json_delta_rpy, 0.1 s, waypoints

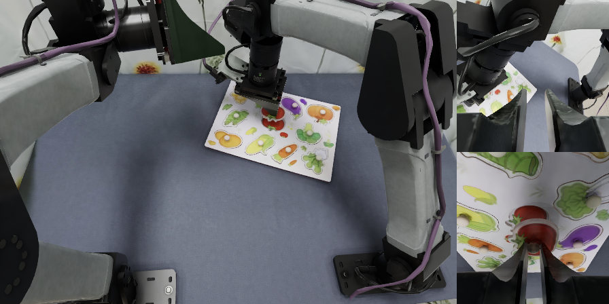R 366 -76 51, -2 -4 -100, 92 -40 0, 13. L 328 60 270, 17 -99 -1, -83 -15 54, 19. Camera -25 77 565, 48 -7 -88, -8 -100 4

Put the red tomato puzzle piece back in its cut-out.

{"right": {"position": {"x": -12.9, "y": -4.2, "z": -16.6}, "rotation": {"roll": -0.1, "pitch": 5.8, "yaw": 1.0}, "grip": 0.00}, "left": {"position": {"x": 0.3, "y": -0.7, "z": 0.1}, "rotation": {"roll": -0.2, "pitch": -0.3, "yaw": -0.2}}}
